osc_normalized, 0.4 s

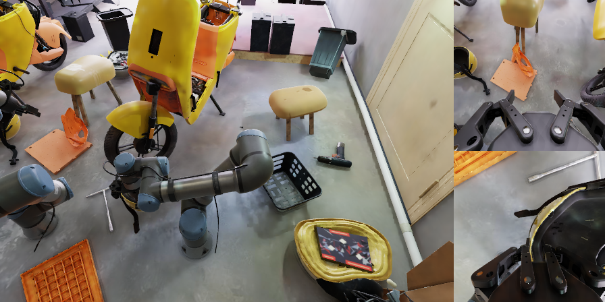R 80 -151 178, -1 0 -100, 96 28 -1, 24. L 375 464 412, 48 0 -88, 2 -100 1, 88. Camera -477 -601 1210, 67 8 -74, 12 -99 0

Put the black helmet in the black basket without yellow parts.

[-0.017, -0.270, 0.538, 0.076, 0.355, 0.387, 1.00, 0.000, 0.000, 0.000, 0.000, 0.000, 0.000, -1.00]
